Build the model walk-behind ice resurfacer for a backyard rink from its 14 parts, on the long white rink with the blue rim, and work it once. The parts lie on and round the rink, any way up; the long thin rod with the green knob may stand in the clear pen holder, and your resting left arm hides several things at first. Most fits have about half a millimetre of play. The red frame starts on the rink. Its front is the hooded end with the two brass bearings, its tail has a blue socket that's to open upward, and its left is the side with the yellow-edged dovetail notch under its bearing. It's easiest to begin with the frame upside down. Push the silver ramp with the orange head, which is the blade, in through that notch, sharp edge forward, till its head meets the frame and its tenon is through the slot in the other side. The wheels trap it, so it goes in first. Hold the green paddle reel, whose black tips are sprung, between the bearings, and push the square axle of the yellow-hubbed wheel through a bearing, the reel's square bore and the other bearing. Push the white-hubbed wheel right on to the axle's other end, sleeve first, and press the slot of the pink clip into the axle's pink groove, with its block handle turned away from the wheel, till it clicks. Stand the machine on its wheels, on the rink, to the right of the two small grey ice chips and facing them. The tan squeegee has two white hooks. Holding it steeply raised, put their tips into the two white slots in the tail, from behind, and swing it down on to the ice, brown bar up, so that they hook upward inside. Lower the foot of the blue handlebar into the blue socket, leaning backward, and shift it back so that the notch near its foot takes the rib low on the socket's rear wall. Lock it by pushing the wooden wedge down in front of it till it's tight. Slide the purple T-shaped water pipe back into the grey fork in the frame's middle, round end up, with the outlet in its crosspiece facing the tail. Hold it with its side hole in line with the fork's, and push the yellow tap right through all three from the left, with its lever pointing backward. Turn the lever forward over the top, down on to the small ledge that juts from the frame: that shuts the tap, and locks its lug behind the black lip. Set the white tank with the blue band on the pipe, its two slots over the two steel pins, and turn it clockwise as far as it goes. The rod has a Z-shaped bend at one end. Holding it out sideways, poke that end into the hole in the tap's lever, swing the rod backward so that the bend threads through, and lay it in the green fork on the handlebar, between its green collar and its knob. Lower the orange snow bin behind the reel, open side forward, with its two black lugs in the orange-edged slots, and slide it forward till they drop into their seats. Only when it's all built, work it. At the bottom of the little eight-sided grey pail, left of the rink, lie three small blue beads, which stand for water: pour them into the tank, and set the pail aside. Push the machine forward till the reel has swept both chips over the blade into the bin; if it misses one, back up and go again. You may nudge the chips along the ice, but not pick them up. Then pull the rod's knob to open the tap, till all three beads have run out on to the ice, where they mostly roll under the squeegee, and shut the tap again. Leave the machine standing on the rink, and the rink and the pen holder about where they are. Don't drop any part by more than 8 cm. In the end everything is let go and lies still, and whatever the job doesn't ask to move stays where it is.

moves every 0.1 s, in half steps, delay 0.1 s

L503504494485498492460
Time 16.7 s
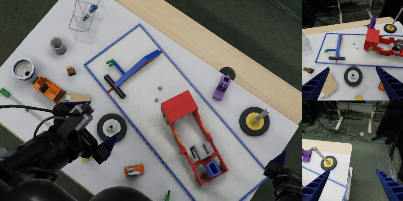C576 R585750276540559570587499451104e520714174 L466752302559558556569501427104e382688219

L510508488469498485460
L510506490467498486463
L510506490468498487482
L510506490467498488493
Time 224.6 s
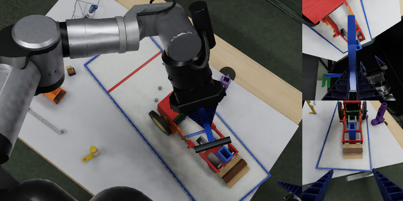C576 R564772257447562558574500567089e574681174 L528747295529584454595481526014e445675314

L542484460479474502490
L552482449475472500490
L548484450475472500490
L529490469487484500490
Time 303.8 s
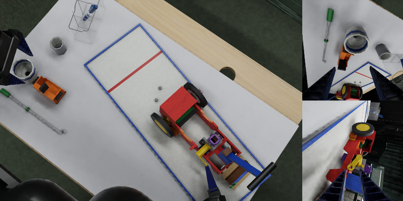C576 R529781274476531592477406525031e559701184 L411769339528596494520500598077e373672288

L478512510499492503500
L481510508499492503500
L483508507501494502500
L488506507
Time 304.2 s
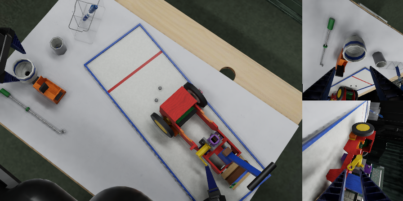C576 R529781274476531592477406525031e559701184 L407771341527596496514501599077e373673288

L488506504501496502500
L489506506499494503500
L487506505
L488504504500496500500
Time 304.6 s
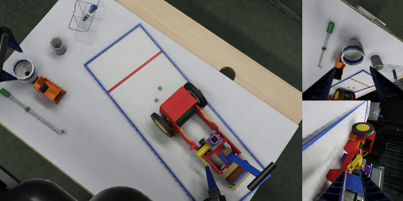C576 R529781274476531592477406525031e559701184 L404772343526597497511500599077e374674288

L494504501
hold
hold
hold
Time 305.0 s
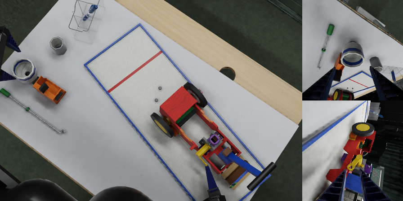C576 R529781274476531592477406525031e559701184 L403773343526596497509500600077e374674288

hold
R496504514
R493508524
R494502528
R499498523499502498500
R502484512497502495500
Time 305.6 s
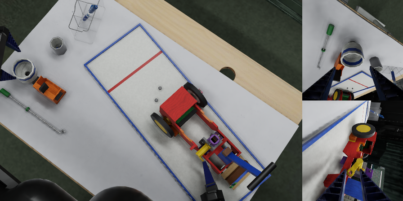C576 R528782278476531592477406526031e558701186 L403773343526596497509500600077e374674288

R504470503494500494500
R504464498492500493500
R496464500492500493500
R489464506492500493500
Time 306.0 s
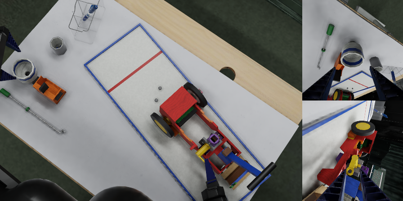C576 R529777279479538590471409531031e562698182 L403773343526597497509500600077e374674288

R489466508489500492500
R484468513489500492500
R479470516490500494500
R476478519489500492500
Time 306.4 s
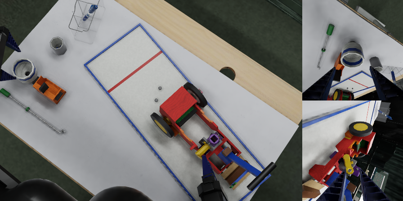C576 R526772280482547586464415539031e565694179 L403773343526597497509500600077e374674288

R476480524490500490500
R474488528488498490500
R473496526485494492500
R476500524488490495500
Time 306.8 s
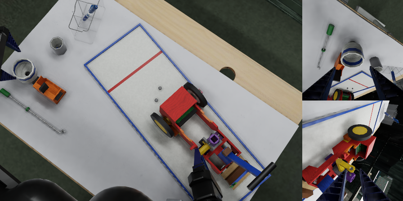C576 R522770284485557581458422547031e567693185 L403773343526597497509500600077e374674288

R482502521493490499500
R487506514493494499500
R496504509
R495506507498498501500
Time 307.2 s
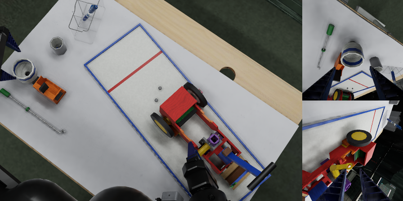C576 R519770288482562577455425549031e569691193 L403773343526597497509500600077e374674288

R496510505
R495510507498496501500
R495512507
R497510506
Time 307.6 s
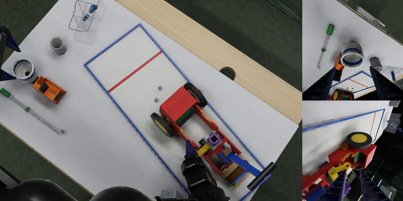C576 R518772289480562576455426549031e568691195 L403773343526597497509500600077e374674288

R496506502
hold
hold
hold
